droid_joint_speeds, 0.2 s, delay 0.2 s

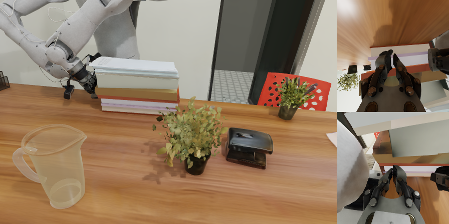R joints -27 -45 -36 -104 -57 -3 -27, 141 34 64, -9 97 -24, 100 10 0, 0. L joints -6 -109 45 -68 -25 -2 -79, 258 35 51, -21 51 -83, -97 -21 12, 0. Camera 1110 466 498, -86 -12 -50, -16 99 4

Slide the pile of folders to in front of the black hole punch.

[-0.01, -0.02, 0.01, 0.00, 0.01, 0.01, 0.01, 1.00, -0.01, 0.02, 0.00, -0.04, 0.00, 0.01, 0.02, 1.00]
